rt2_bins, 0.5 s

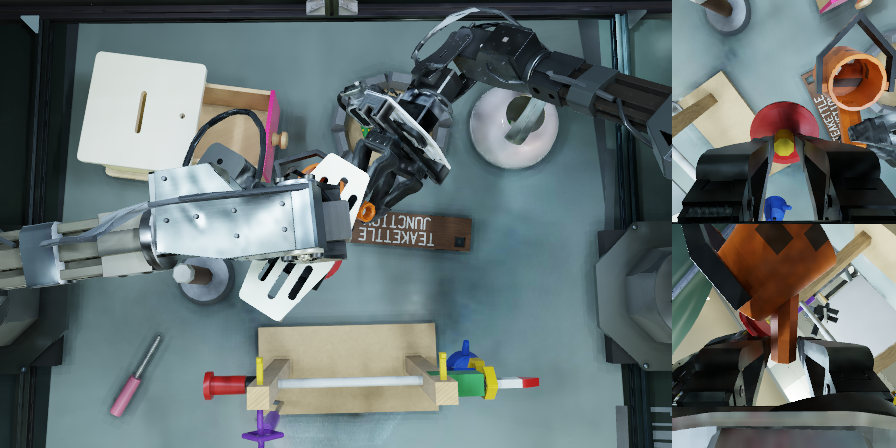R 98 -37 201, -81 58 -5, -36 -57 -74, 21. L 46 15 248, 0 1 -100, 85 -53 -1, 14. Camera 2 -8 858, 12 0 -99, -1 -100 0

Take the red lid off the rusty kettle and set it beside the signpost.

0 164 128 142 127 129 127 255 110 129 78 128 128 108 255
